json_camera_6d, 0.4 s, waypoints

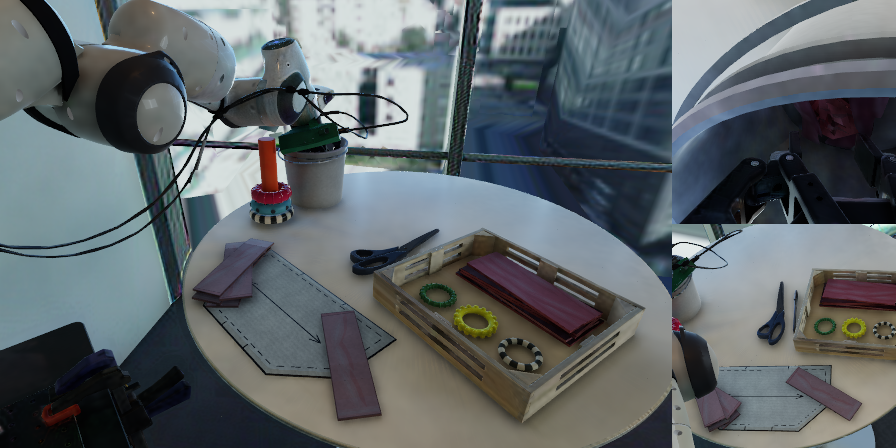R -37 -145 1087, 23 64 73, -97 20 13, 43. Camera 463, -1 -88 -47
{"arm": {"position": [-0.037, -0.145, 1.087], "rotation": [0.068, 0.738, -0.671, -0.971, 0.205, 0.126], "gripper": 0.043}}

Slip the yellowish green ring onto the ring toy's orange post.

{"arm": {"position": [-0.036, -0.220, 1.044], "rotation": [0.064, 0.733, -0.677, -0.972, 0.200, 0.125], "gripper": 0.043}}
